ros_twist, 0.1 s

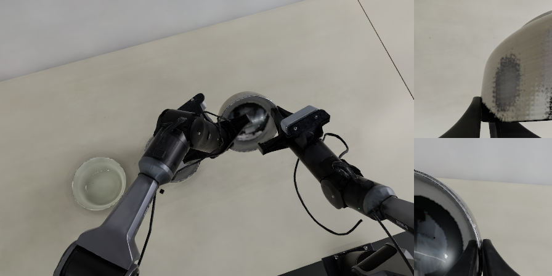R 363 -228 161, 92 16 -37, 16 -99 -3, 4. L 338 -105 127, 4 -44 -90, 13 -89 44, 6. Camera 110 16 884, 32 -10 -94, -31 -95 0

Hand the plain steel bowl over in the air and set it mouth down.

right_twist: {linear: {x: 0.000, y: -0.003, z: -0.005}, angular: {x: 0.00, y: 0.00, z: 0.00}}
right_gripper: {position: 0.000}
left_twist: {linear: {x: -0.004, y: 0.000, z: -0.002}, angular: {x: 0.00, y: 0.00, z: 0.00}}
left_gripper: {position: 0.000}
